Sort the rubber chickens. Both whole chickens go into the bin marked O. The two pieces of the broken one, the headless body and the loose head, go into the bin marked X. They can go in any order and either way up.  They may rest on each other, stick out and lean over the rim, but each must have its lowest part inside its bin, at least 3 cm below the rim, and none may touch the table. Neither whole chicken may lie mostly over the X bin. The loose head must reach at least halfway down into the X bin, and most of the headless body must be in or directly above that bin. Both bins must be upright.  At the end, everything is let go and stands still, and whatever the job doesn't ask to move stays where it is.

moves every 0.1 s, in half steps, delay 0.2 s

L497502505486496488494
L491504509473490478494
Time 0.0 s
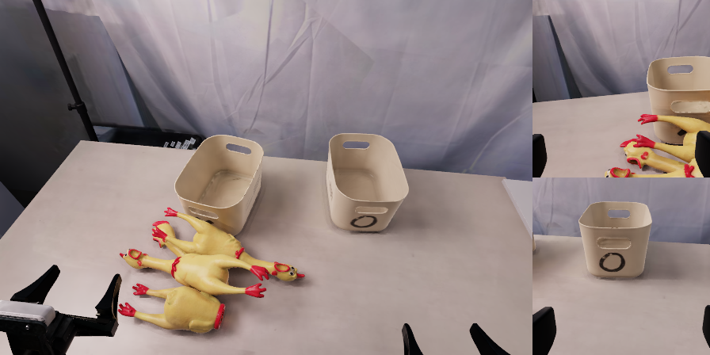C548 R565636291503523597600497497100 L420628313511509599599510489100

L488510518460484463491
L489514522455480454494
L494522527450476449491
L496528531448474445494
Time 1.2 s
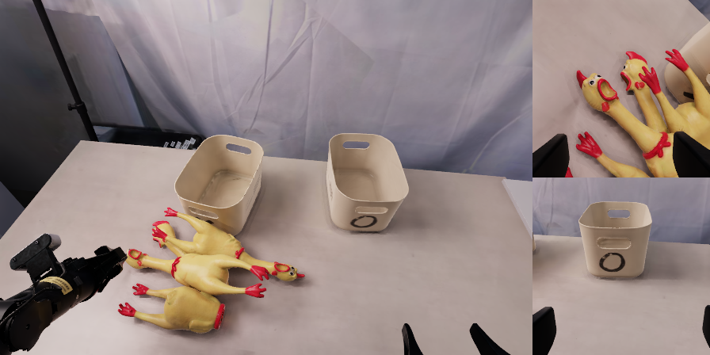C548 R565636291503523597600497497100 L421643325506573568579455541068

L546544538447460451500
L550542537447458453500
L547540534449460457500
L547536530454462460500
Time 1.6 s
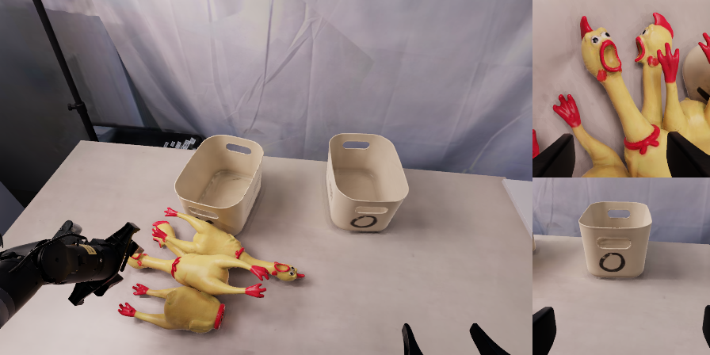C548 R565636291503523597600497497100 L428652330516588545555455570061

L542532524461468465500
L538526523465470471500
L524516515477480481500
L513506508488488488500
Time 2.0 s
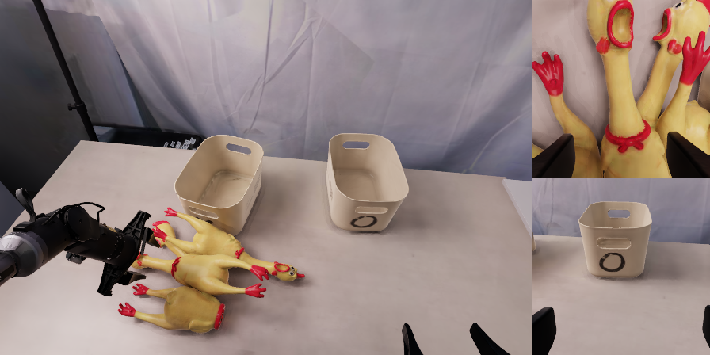C548 R565636291503523597600497497100 L435658335527593526532466588061

L505500503495496495500
L503498504
L503498504
hold
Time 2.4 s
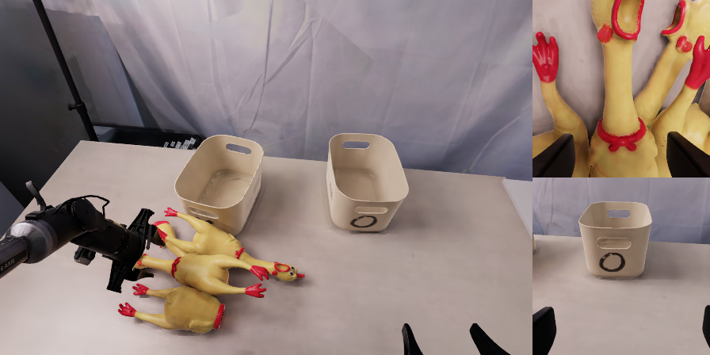C548 R565636291503523597600497497100 L436659336530593522525470592061

hold
hold
hold
hold
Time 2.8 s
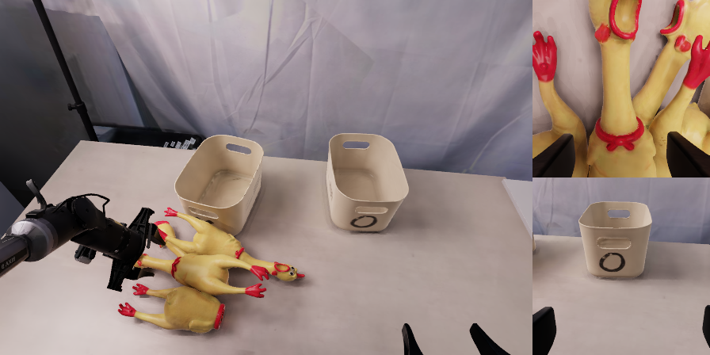C548 R565636291503523597600497497100 L437659337531593521525471592061

hold
L509528509499500496500
L519554518501500494500
L514548516
L512558514
L514566512504502499500
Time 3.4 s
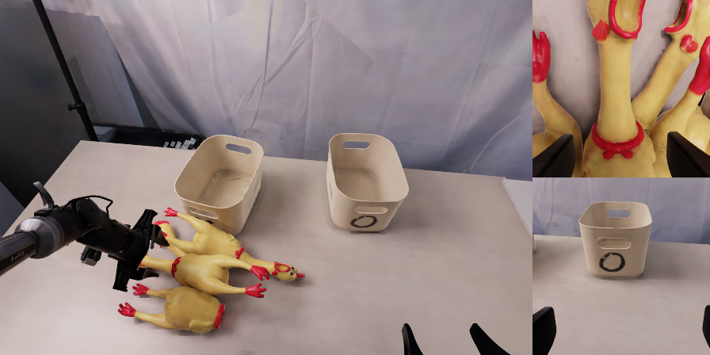C548 R565636291503523597600497497100 L438663338533592520522472593061

L514572510
L509566507
L505542503503502504460
L502522500503502506460
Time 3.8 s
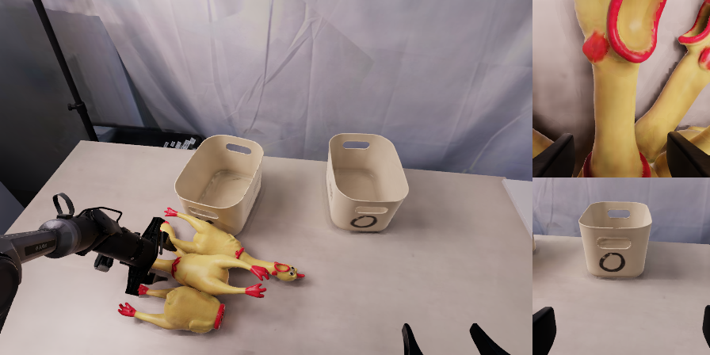C548 R565636291503523597600497497100 L440674340535591521520471593061

L501508496503504504460
L501504496503504504473
L499504496501502504479
L499504496501502504479
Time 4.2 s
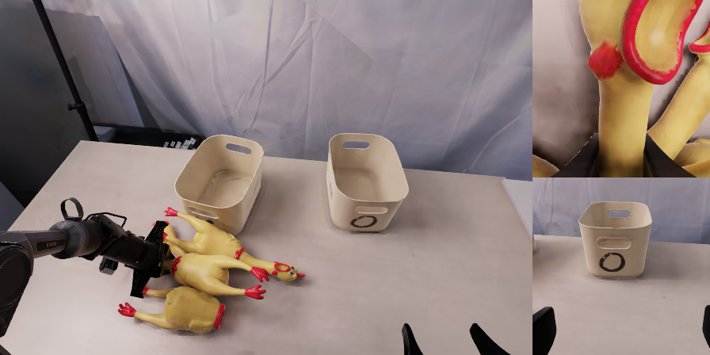C548 R565636291503523597600497497100 L441677341535591522521470593022

L499504496500502502479
L501472494507504505490
L505440491513506506490
L518406499521508507490
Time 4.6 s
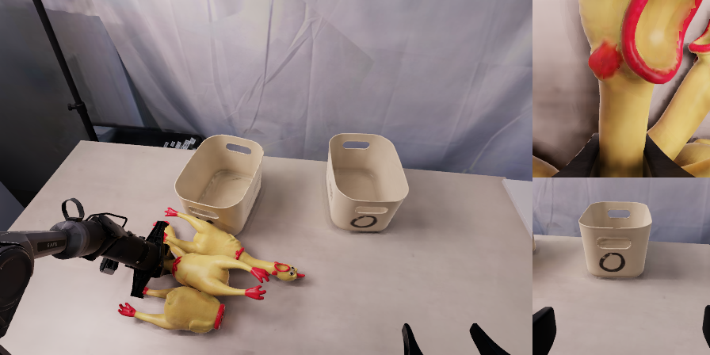C548 R565636291503523597600497497100 L441677341534591522521470593022

L530386512527510506490
L547378530529510506490
L555374549531510508490
L540412539523506505490
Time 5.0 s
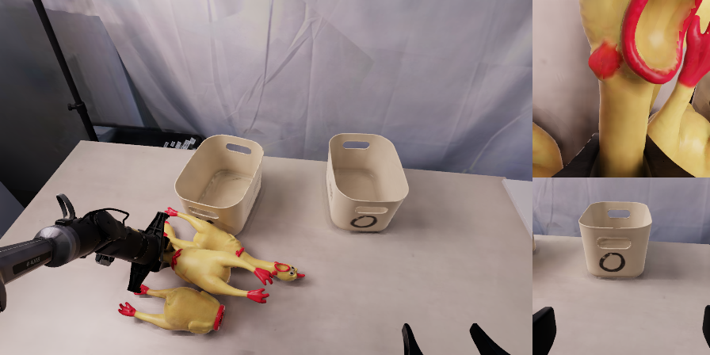C548 R565636291503523597600497497100 L444664341531590531528460587022

L520448523512502502490
L505478507
L501484504
L499484506
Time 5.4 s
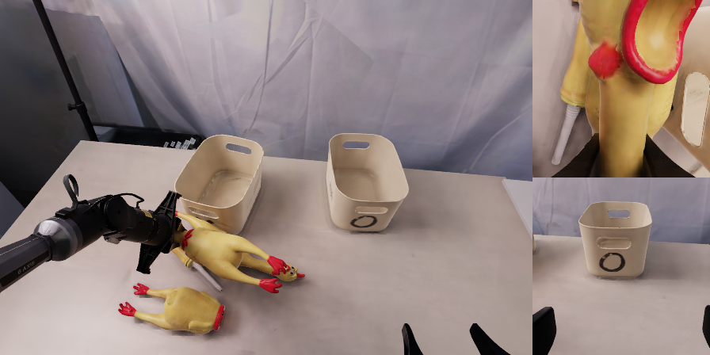C548 R565636291503523597600497497100 L450653346530587539533452582022

L499484506
L499484506
L501488504
L500494502
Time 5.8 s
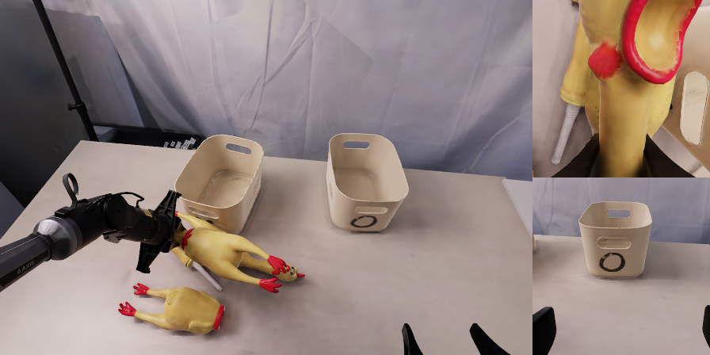C548 R565636291503523597600497497100 L450652346530587539533452581022

hold
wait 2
L519478520508502501490
L538458539515504504490
L559436558523506505490
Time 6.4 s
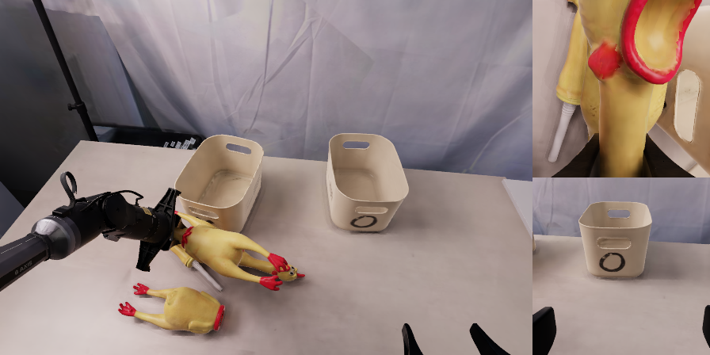C548 R565636291503523597600497497100 L450651347530587540533451581022

L570430569525506506490
L578426578529506508490
L583424583532506510490
L587422586534506509490
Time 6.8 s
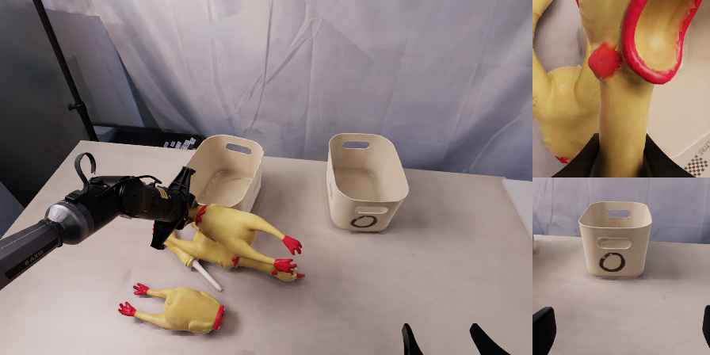C548 R565636291503523597600497497100 L459640356529582550537442573022

L589422588536506509490
L591424588536506509490
L593424586538506511490
L595426585540504510490
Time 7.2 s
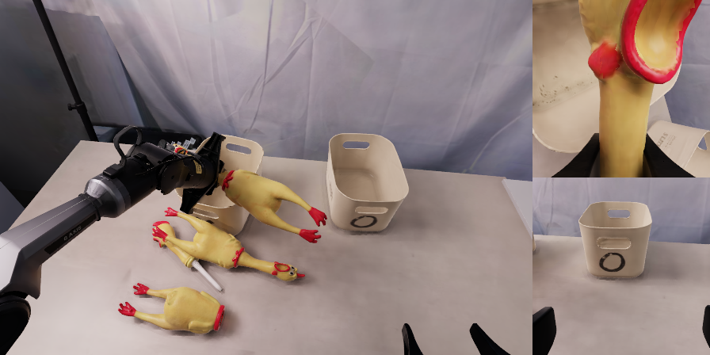C548 R565636291503523597600497497100 L474626370528572564542431559022

L597426583542504510490
L602428580544504512490
L606430578546504512490
L611436569550504513490
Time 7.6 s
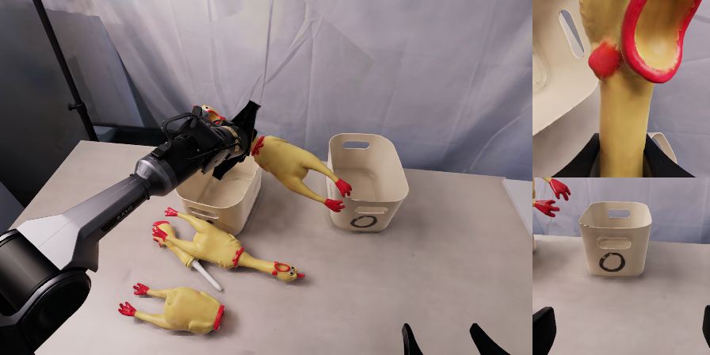C548 R565636291503523597600497497100 L489613385526557578548422541022

L614442562553502515490
L618464546553504519490
L620484531552506523490
L624520506549508529490
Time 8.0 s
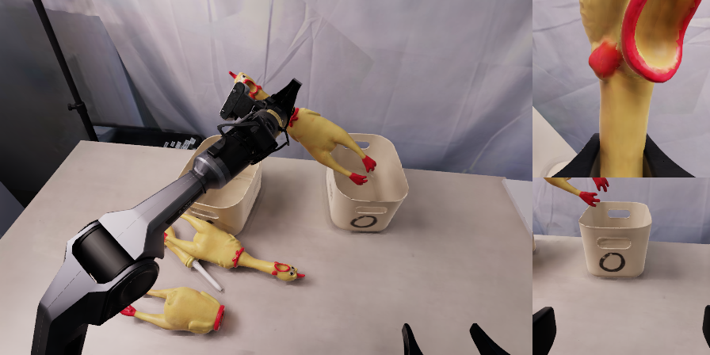C548 R565636291503523597600497497100 L508603397525535590554417517022

L626544488545510534490
L612568476536510537490
L597580470527510536490
L567578472519506534490
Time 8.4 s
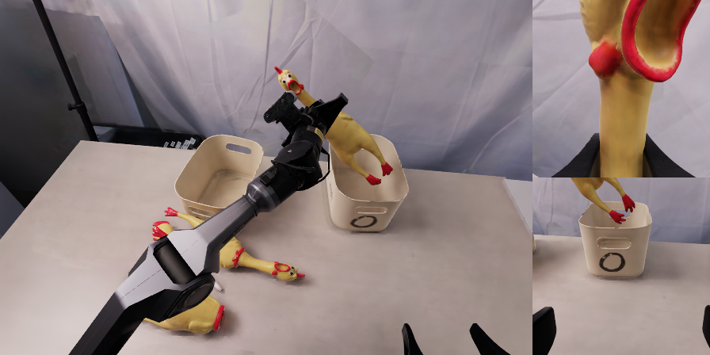C548 R565636291503523597600497497100 L528607398527515595566425493022

L544570482512502531490
L523556489508500525490
L513548492503500522490
L507528495502500516490
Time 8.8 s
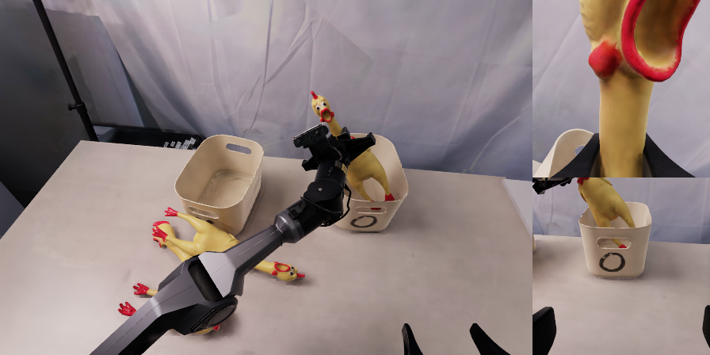C548 R565636291503523597600497497100 L541620393530511595577438483022

L503514495503500510490
L503502495503500506490
hold
L502494498
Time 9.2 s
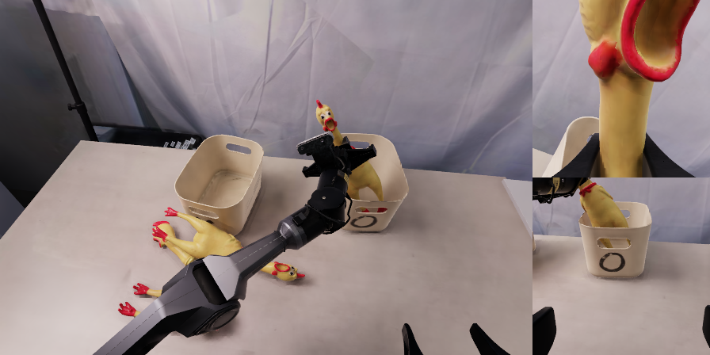C548 R565636291503523597600497497100 L541625393529512595581444483022

L504498497
L502500498
L502504498
L502506498
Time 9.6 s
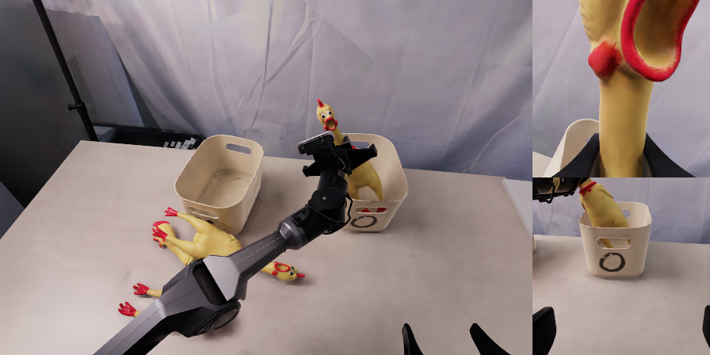C548 R565636291503523597600497497100 L542624393529511595581444482022

L500504500
hold
hold
hold
hold
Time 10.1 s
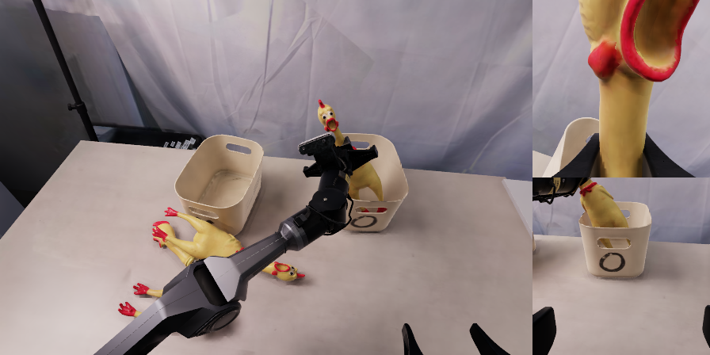C548 R565636291503523597600497497100 L542625392529512595581445482022

hold
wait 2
L498498500500500500538
L498498500500500500538
L500498500502500500529
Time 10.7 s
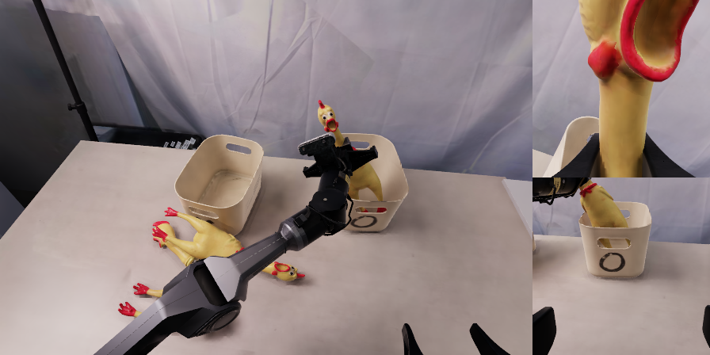C548 R565636291503523597600497497100 L542625392529512595582445482025

L500498502502500500509
hold
hold
L500506502
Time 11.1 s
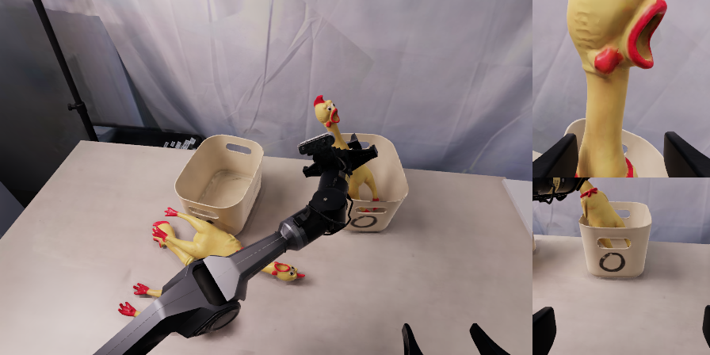C548 R565636291503523597600497497100 L542624392529511595581444482058

L491502479491496507500
L484494458484494512500
R482494513489488494494 L467480426478492517500
R465488525476476485494 L456464403476492518500
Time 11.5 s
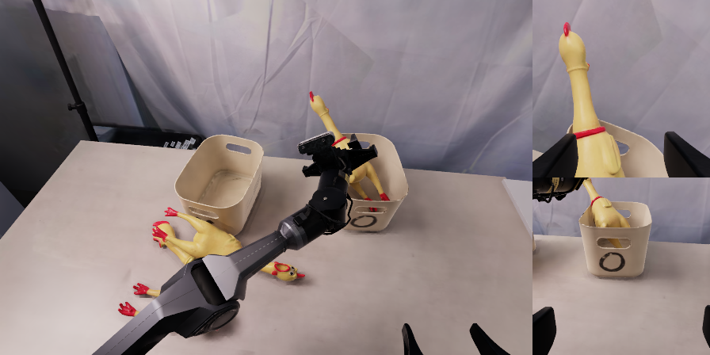C548 R565636291503523597600497497100 L541624392528514595583446484058

R442482545466464477490 L420458408473494520500
R430478559466458473493 L388460425471496520500
R412488575463452467490 L358466454473496520500
R399498585461448465493 L339472477477496520500
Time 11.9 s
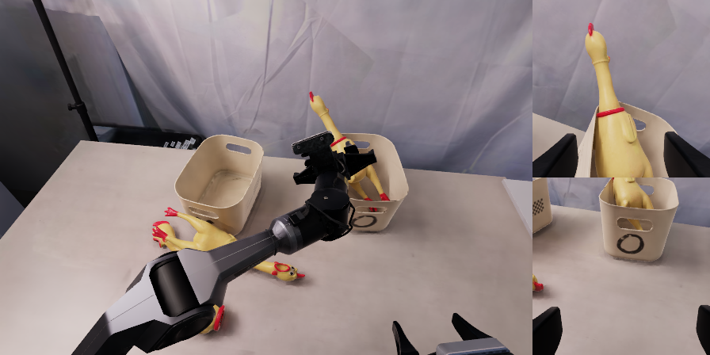C548 R559637295493540591599492511090 L532618378523528593588454492058

R386510593462448463490 L335478487480496519500
R380518594464450463493 L339480489482500517500
R374530591465454465490 L346482480486502514500
R375538587466456462493 L349484473488502514500
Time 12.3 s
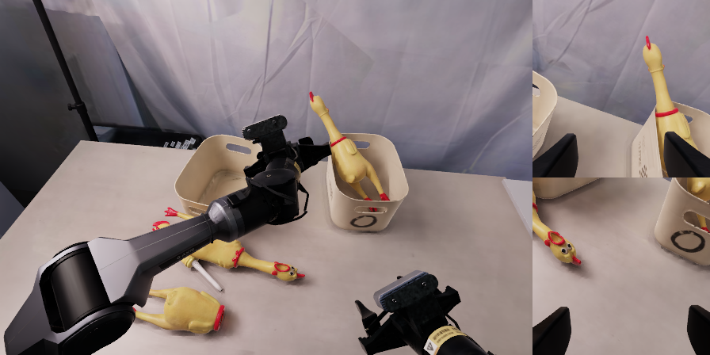C548 R543638308478564574588480543077 L506611373516542589593464501058

R374546581468456462490 L351488465490502514500
R376550576470458462493 L353490460490502514500
R375552572473460464494 L354494452492500511500
R376556568473462464500 L355494448494500511500
